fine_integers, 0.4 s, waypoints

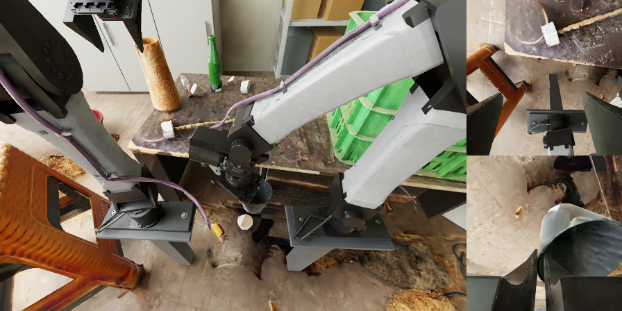R 53 -7 463, 13 10 -99, 80 -60 4, 6. L 267 279 770, 46 2 -89, 2 -100 -1, 87. Camera -176 4 917, 65 5 -76, 5 -100 -2
5278,-686,46291,-27709,-13802,-2456,584,26748,27856,77046,-30327,-180,-7474,8700

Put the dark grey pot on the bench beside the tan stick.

11571,2835,56304,-25391,-17407,-4676,0,26754,27852,77066,-30322,-175,-7489,8700
